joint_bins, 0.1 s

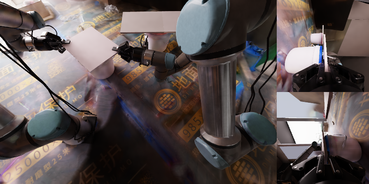R joints 117 -46 117 -247 -45 -92, 401 182 206, 30 95 -5, -3 -4 -100, 11. L joints 114 -59 95 -38 -159 268, 453 458 209, 5 -100 -1, 1 -1 100, 11. Camera -64 32 651, 43 3 -90, 2 -100 -2

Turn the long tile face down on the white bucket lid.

128 129 128 128 128 128 0 128 128 128 128 128 128 0
